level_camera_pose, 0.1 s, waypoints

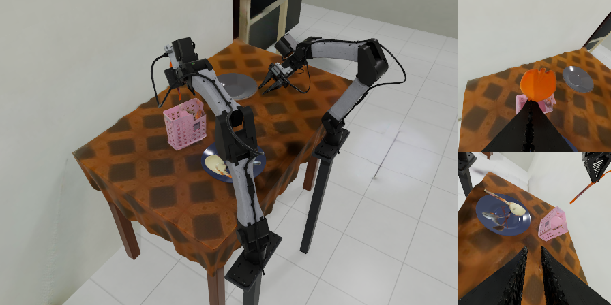R 125 762 1164, -76 47 -46, -65 -52 55, 24. L -184 658 1089, -37 53 77, 87 -9 48, 1. Camera 983, 0 68 73, 100 0 0
R531691541424547454435448555024 L454664522463553577587491548001

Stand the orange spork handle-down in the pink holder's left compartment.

R531690541424547454435449555024 L452673524465559573587491549000
